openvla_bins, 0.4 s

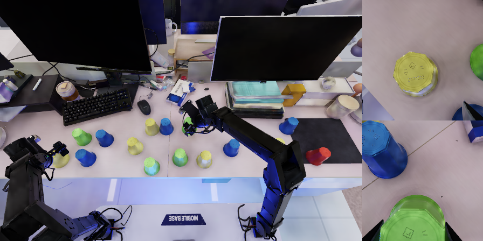R 41 12 819, -43 11 89, 65 -65 40, 54. L -544 158 722, -40 9 91, 71 -60 37, 87. Camera 805, 0 -53 -85

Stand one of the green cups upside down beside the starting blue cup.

104 120 149 128 128 128 115 114 131 157 128 128 128 255
